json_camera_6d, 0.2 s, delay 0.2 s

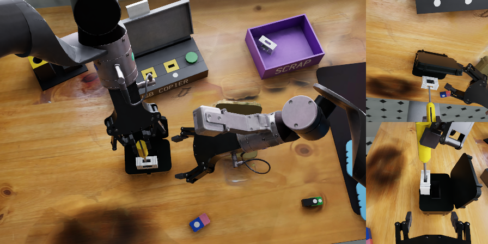R -3 68 795, -83 29 48, -10 -92 37, 70. L -73 35 684, 15 73 66, 94 -31 13, 16. Camera 812, 0 -36 -93
{"right": {"position": [-0.003, 0.068, 0.795], "rotation": [-0.549, -0.259, -0.795, -0.103, -0.923, 0.371], "gripper": 0.070}, "left": {"position": [-0.073, 0.035, 0.684], "rotation": [-0.297, -0.604, 0.739, 0.943, -0.309, 0.127], "gripper": 0.016}}

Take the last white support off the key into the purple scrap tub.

{"right": {"position": [-0.015, 0.066, 0.770], "rotation": [-0.532, -0.261, -0.806, -0.101, -0.925, 0.366], "gripper": 0.038}, "left": {"position": [-0.073, 0.035, 0.684], "rotation": [-0.297, -0.604, 0.739, 0.943, -0.309, 0.127], "gripper": 0.000}}
